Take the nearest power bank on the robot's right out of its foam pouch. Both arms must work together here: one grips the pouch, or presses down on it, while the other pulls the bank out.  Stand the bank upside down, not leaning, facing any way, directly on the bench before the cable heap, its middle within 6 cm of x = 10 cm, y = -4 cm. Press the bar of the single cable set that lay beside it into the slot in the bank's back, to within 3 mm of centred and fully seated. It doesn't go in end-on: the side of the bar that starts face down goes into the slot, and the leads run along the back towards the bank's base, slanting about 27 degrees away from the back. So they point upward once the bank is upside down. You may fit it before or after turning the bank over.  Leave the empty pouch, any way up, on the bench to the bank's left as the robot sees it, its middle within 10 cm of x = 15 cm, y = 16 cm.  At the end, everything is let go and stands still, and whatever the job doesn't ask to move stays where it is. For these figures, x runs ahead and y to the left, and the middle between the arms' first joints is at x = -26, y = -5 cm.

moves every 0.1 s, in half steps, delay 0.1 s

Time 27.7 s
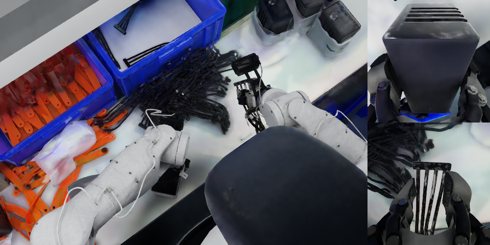C573 R542803366469578554590507542039e628766286 L491812310498600505599503484077e442716250

R476492440510524566490 L490442508540482477490
R474492436511524568490 L489448505542482475490
R477492435509526570490 L490456503544482475490
R476496437508526569490 L489462505544480475490e469542381
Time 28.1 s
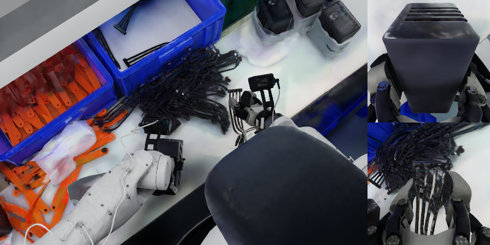C573 R536798358448554567585541534039e626766258 L490804312509596528600492495077e432717235

R476498437508526569490 L489468502544480475490e482546383
R472498439508524569490 L490474503546480473490
R478504448495524567490 L492480501546482473490
R480506459482522563490 L492484501544482475490
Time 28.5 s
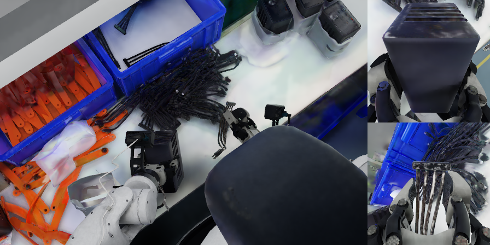C573 R531793346443514581555580525039e616759236 L487798314519577561596473504077e428726210

R485506472469520561490 L490490500544480475490
R488508482458516561490 L492494501546480476490
R492506487453514560490 L489504502546480476490
R492502490454514558490e500494493 L488512504544480475490
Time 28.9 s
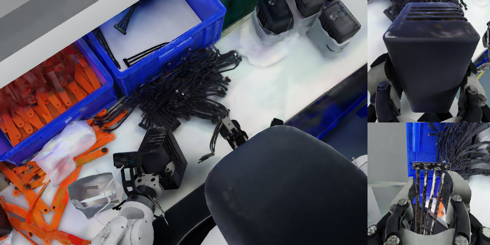C573 R529795341450511586516599497039e609758230 L485796314520550584589455506077e431733197

R494502491454514558490e510498500 L490518503543482477490e543564481
R493500493474506533490e519502508 L497508505526490487490e530544489
R493498493473506535490 L495510507526488484490
R495500494480504525490e514502508 L495492511522492489490e521528505
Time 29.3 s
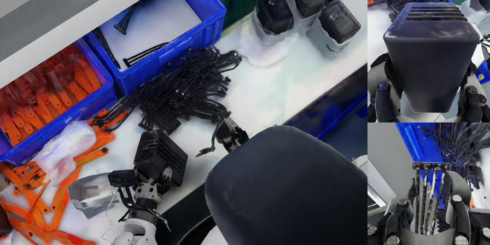C573 R528797340452517586481594470039e609757230 L483801314515526595582442503077e437742193

R491500489473506532490 L498506506520492489490
R491502491478504524490e516502509 L497496508516494494490e514520508
R495498497491502509490e522506518 L500494507510498497490e508510506
R493500493478504524490 L498502506515496493490
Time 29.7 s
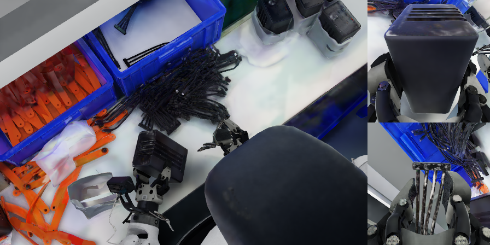C573 R527798338452523585464583458039e611757231 L482802314511515598578437501077e441747194

R491498491480504525490e511500505 L499502504513496495490e516520509
R482502480468502529490 L499506504510496497490
R473508469449500538490 L498510503508496496490
R466504461440500544490 L498512503508496496490
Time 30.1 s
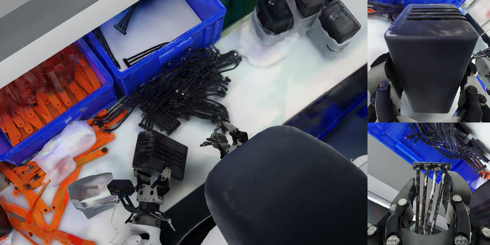C573 R524800335449531580448563442039e613757232 L482803315509507599576435498077e444750196

R464506460439500542490 L497512500
R464508460444488527490 L497508500
R465508463454476517490e509520526 L497506500
R464504468468456500490e519542557 L497506498
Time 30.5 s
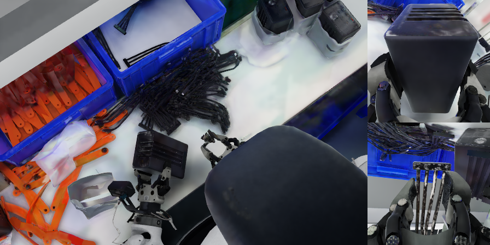C573 R517803326437547562441523422039e610755228 L482803315508503600574433496077e445753197

R461506465480438486490 L497506498
R462500474487436484490 L497506498
R462500478490438483490 L498506499
R471500489494456488490 L498506499
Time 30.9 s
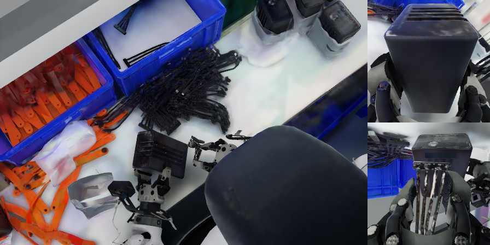C573 R508806314423562517483506402039e610766243 L482803315508503600574433496077e445753197

R480498498497472493490e504532586 L498506499
R490502498498486496490e518516559 L497506498
R497502500501494498490 L497506498
L498504499
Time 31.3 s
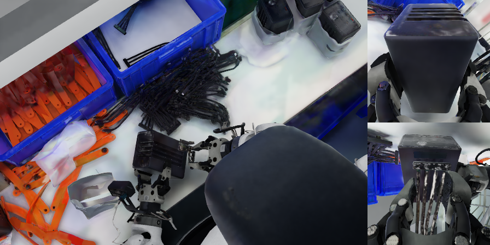C573 R505806313425566502501504400039e609772257 L482803315508503600574433496077e446753197

L498504499
L497506498
L497506498
L498504499
L498504499
L497506498
L497506498
L498504499
L498504499
L497506498
R494504501 L497506498
R490510503 L498504499
R484514506501502498490e507504525 L498504499
R481516506501504498490e508506527 L497506498
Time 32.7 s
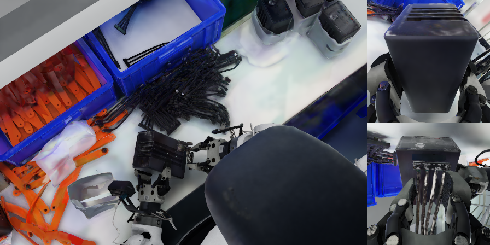C573 R504807313425566501501503400039e609772258 L482803315508503600575433496077e446753197

R483514503 L497506498
R484512501 L497504498
R487510505 L497504498
R488510504 L498506499
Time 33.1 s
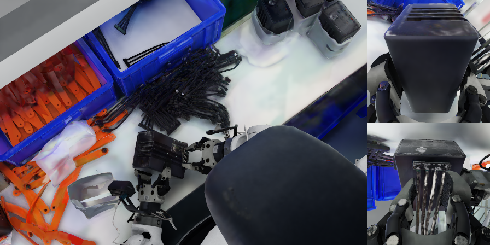C573 R501810314425566502500504400039e609773261 L482803315508503600575433496077e446753197

R490508500 L497506498
R490510500e501502513 L497504498
R494506501e504502512 L498504499
R494506501 L498506499
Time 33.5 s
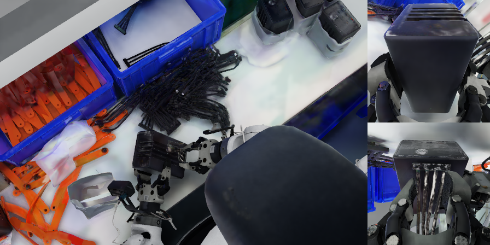C573 R499811314425566503500504400038e608774262 L481803316508504600575434496077e445753197

R497506500 L500506497
R498506499 L502506497
R501506498 L502506497
R501506498 L502506497
R500506500 L502506497
R500506500 L502506497
R501506498 L502506497
R501506498 L502506497
R500506500 L502506497
R500506500 L502506497
R501506498 L502506497
R501506498 L502506497
R500506500 L502506497
R501506498501502498522 L502506497
R501506498501502498522 L502506497
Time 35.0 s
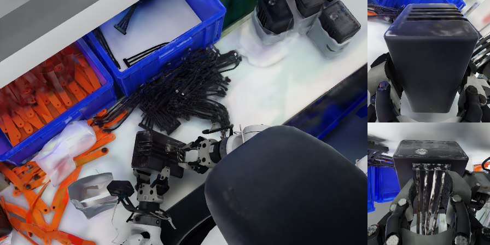C573 R498811314425566503500504400038e608774263 L481803316508503600575434497077e445753197

R504502498500500497519 L502506497
R504494501 L502504497
R519482504 L502506497
R534472504 L504506498
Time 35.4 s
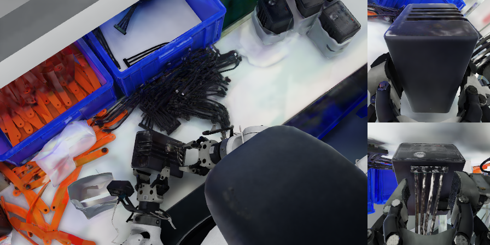C573 R499811314425567502500504400058e609773263 L481803316508503600575434497077e445753197

R558472514 L511504495500502507490
R576474524 L516502494500502517490
R598484542e581472517 L529500493501500533490
R606492550e593464528 L537500492502500546490
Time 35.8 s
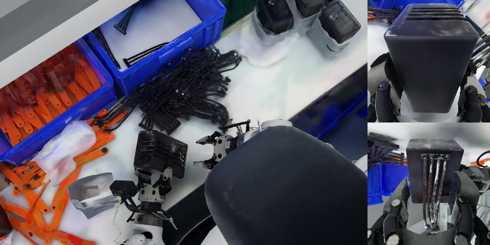C573 R511806317425566502500503400058e617771262 L483803316508503600581441495077e446753197

R609498554 L542502493504500549490
R604498551 L542504493505500552490
R577500540e568456525 L536508494503500544490
R554502528e560458530 L529510493502500536490
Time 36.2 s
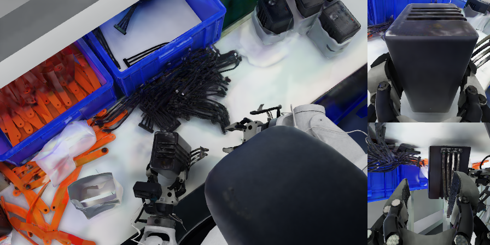C573 R530804326425566503500504400058e632764266 L492803314507501600596474494077e447754199

R529504511 L522508496502500528490e510508500
R512504504 L517508497501500523490e510508500
Re517486517 L510506497500500514490
Re521482522 L507504497500500510490
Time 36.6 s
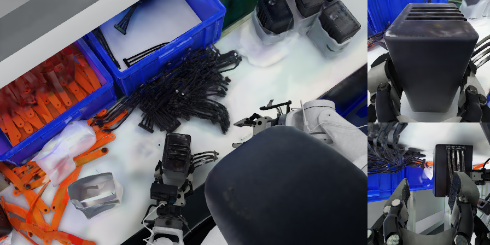C573 R535804328425566503500504400058e639759270 L496804314506501600600494494077e448755200

L504504498
hold
hold
hold
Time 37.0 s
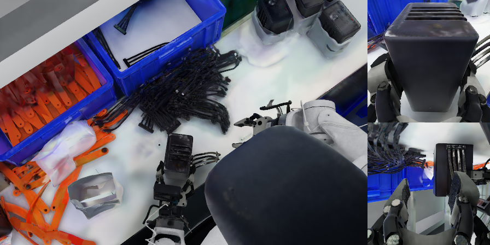C573 R536805328425567503500504400058e641758272 L497804314506501600600497494077e449756200

hold
L500502500500500500514
L500502500500500500514
L500502497498500499512
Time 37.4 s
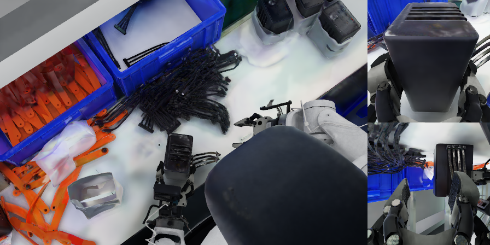C573 R536805328425567503500504400058e641757272 L497805314506501600600498494082e449756200

L504496498
L502494487
L499492477
L496484453
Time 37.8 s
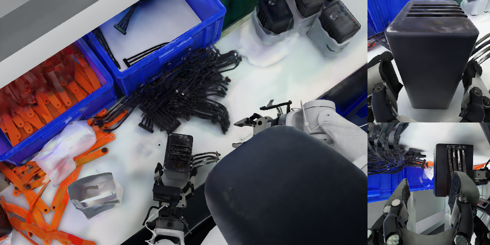C573 R536805328425567503500504400058e641757272 L497805312506502600600497494089e448755199

L495476438
L495462433
L495448438
L497448456
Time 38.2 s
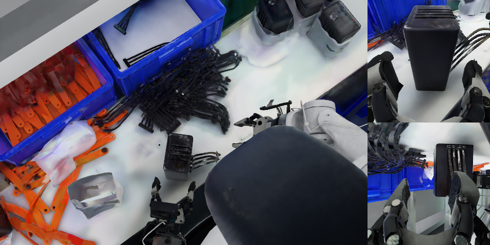C573 R536805328425567503500504400058e641757272 L495799301506502600600497494089e444750191

L500458473
L501474488
L500488497e502496487
Le504502491
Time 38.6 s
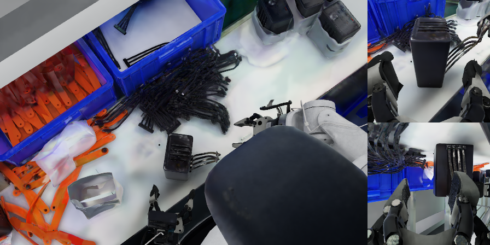C573 R536805328425567503500504400058e641757272 L495793296506502600600497494089e441745186

hold
hold
hold
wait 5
R501492513505508503533
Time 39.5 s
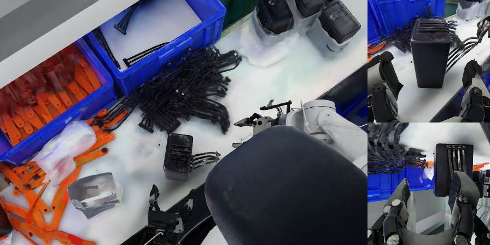C573 R536805328425567503500504400058e641757272 L495792296506502600600497494089e441745185

R500486524509518509533
R502474546519536515522
R504464561527548521505
R505460567532552520500
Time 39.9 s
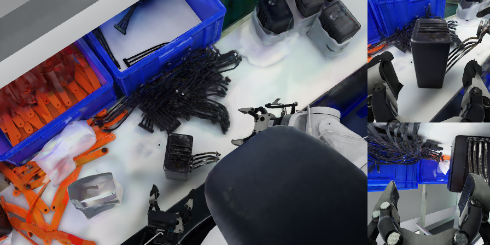C573 R535800336423559524481515403091e639758264 L495792296506502600600497494089e441745185

R507460571535550517500
R507466566539532500500
R510474566543518484500
R509476570550504467500
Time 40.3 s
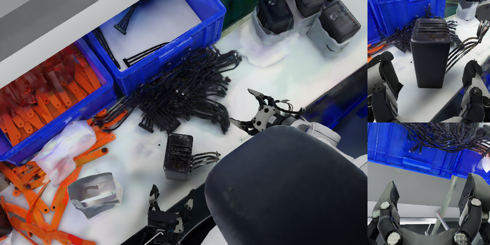C573 R538793352433543560454539420091e633759253 L495792296506502600600497494089e441745185

R511482568552496453500
R514482571553494449500
R514482571551492448500
R515484569547488447500
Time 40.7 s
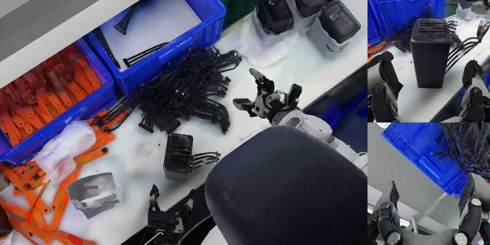C573 R542788367445537575475578442091e635761264 L495792296506502600600497494089e441745185

R516482568542486444500
R521484564532482440500e523482579
R524482560528478436500e525472583
R530480562523476436500
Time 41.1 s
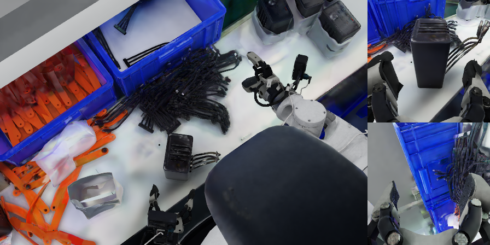C573 R545785379451539578517592465091e640758281 L495792296506502600600497494089e441745185

R530480562520474433500
R530476562519474431500
R530476562521474432500
R530478562517472434500
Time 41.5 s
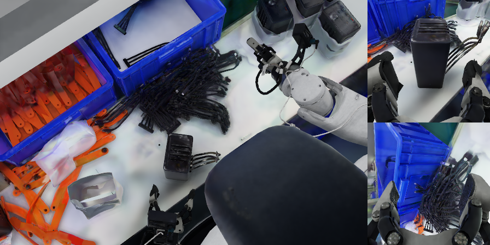C573 R551781391458551575564576485091e645746300 L495792296506502600600497494089e441745185

R534484563514472434500
R541486568506470439500
R546494567497466442500
R558494575487466445500
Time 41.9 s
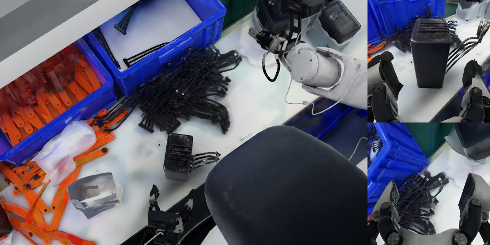C573 R557780402466564569591540507091e646727318 L495792296506502600600497494089e441745185

R561494577480466449500
R557494576477466452500
R557494576477466452500
R547492562481474460500e443530543
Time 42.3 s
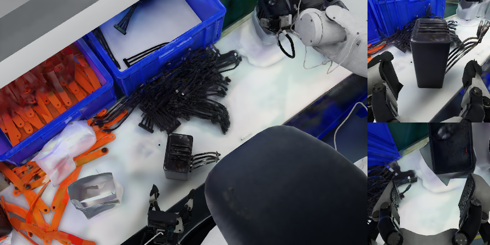C573 R566782413476582551595510528091e641722326 L495792296506502600600497494089e441745185

R530488548488486475500
R507490525496494492500
R500496510
R498500503
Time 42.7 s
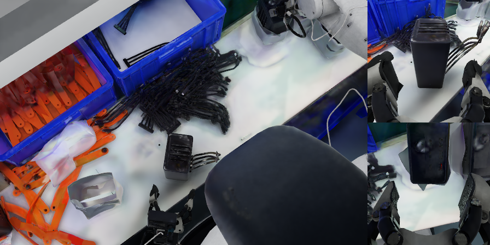C573 R571781420485589543593497538091e634726331 L495792296506502600600497494089e441745185

hold
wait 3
R497504505
R496510509
R493524517
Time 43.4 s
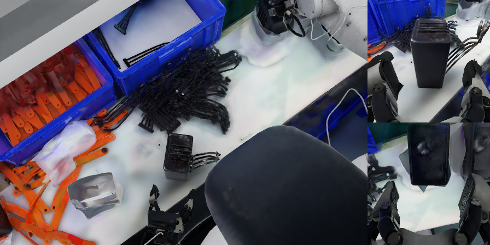C573 R571782421485589543593498538091e633727332 L495792296506502600600497494089e441745185

R490532522
R490536522
R490536522
R492534519
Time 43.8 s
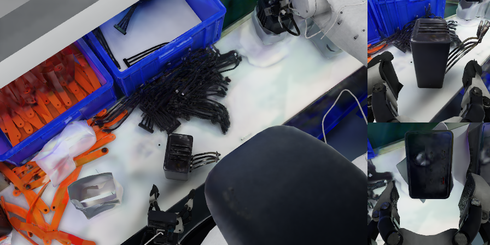C573 R569788425485589543593498538091e628730333 L495792296506502600600497494089e441745185

R492532514
R495526511
R496524509
R497518508
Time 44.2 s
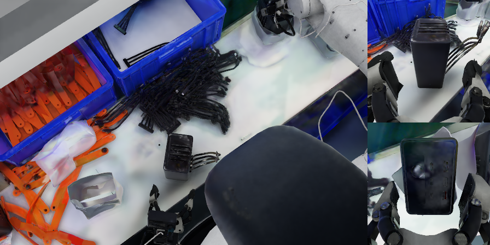C573 R568794428485589543593498538091e625733334 L495792296506502600600497494089e441745185

R499512504
R499506502500500500460
R499502502500500500460
R500500500500500500460
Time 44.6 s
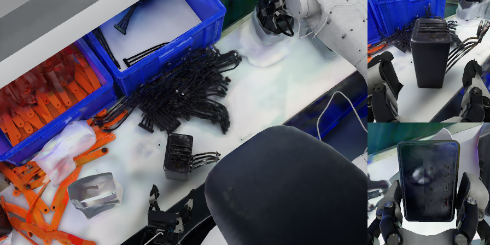C573 R568796428485589543593498538079e623734334 L495792296506502600600497494089e441745185

R500500500500500500460
R500500500500500500460
R500500500500500500460
R500498500
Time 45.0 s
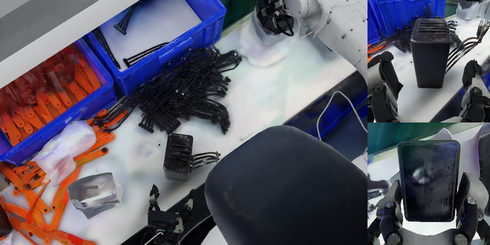C573 R568796428485589543593498538079e623734335 L495792296506502600600497494089e441745185

R500494500
R502490497500494500490
R505486496500490500490
R509486494502482501490
R512484494503478502490
R516486494503478502490
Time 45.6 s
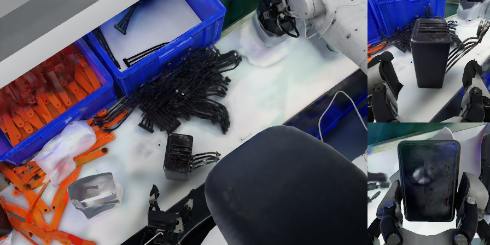C573 R569796426481590540588498547079e626732334 L495792296506502600600497494089e441745185

R515490496502480501490
R510494500502486501490
R505498503503492502490
R502500504
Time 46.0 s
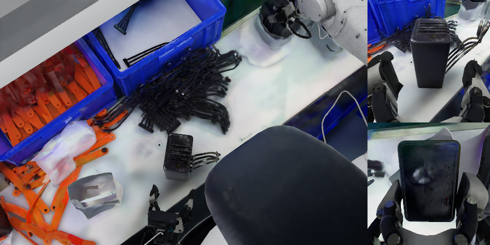C573 R571796424475589538581498558079e629731332 L495792296506502600600497494089e441745185

R502502504
hold
hold
hold
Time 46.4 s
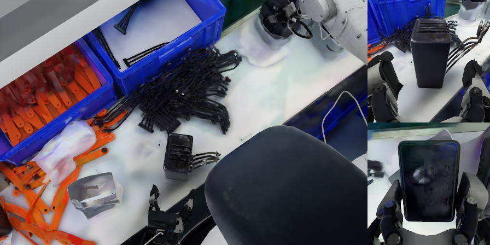C573 R571796425474589538581498559079e630730332 L495792296506502600600497494089e441745185

hold
R500500500500500500514
R500500500500500500509
R500500500500500500507
hold
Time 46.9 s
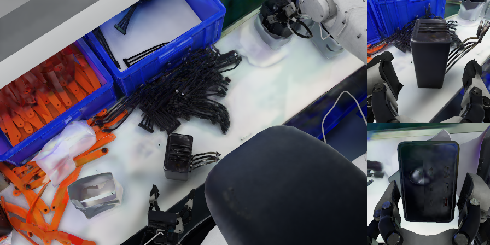C573 R571796425474589538581498559087e630730332 L495792296506502600600497494089e441745185

R498494499
R497488498
R497470498
R498454499
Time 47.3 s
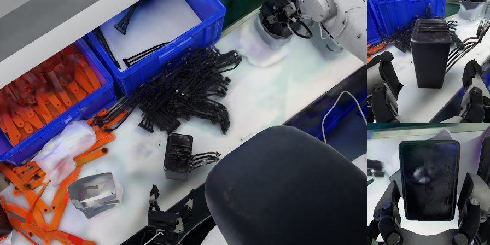C573 R571795424475589538581498559087e630730332 L495792296506502600600497494089e441745185

R499446487503500502500
R497446473507500505500
R501456447511500505500
R502466428513500506500
